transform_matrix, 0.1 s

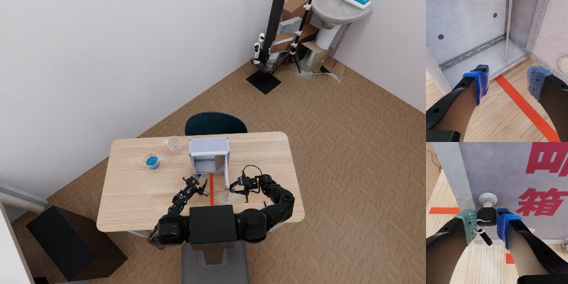R 233 -109 139, -1 92 -38, 100 1 0, 21. L 307 45 120, 74 -59 -31, -63 -78 -1, 41. Camera -115 -17 1320, 47 0 -88, -5 -100 -2
right matrix: -0.002 1.000 -0.012 0.233 0.385 0.012 0.923 -0.109 0.923 -0.003 -0.385 0.139; gripper: 0.021
left matrix: 0.240 -0.626 0.742 0.307 -0.199 -0.780 -0.593 0.045 0.950 -0.005 -0.312 0.120; gripper: 0.041

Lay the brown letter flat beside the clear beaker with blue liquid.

right gripper: 0.018
left matrix: 0.245 -0.620 0.745 0.324 -0.200 -0.785 -0.587 0.024 0.949 -0.006 -0.317 0.117; gripper: 0.040
